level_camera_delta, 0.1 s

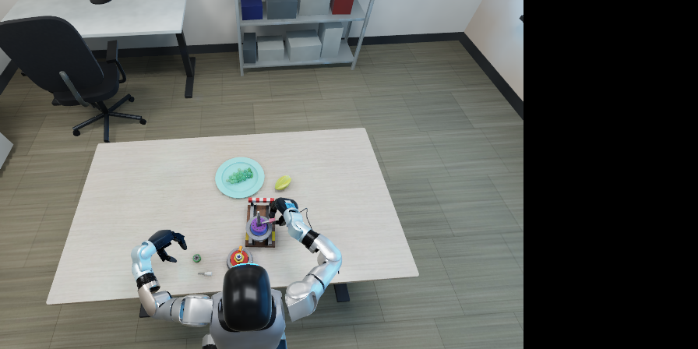R 37 1071 507, -72 64 -27, -29 7 95, 14, tips -53 71 112, -48 90 118, -62 49 36. L -324 1072 371, 50 81 -32, 51 3 86, 43, tips 4 55 125, 4 107 131, 42 42 54. Camera 1215, -1 83 56, 100 1 0

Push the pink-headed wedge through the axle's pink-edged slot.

R499503499500500499486t500500500i500501500 L500500500500500500505t500501500m500500500
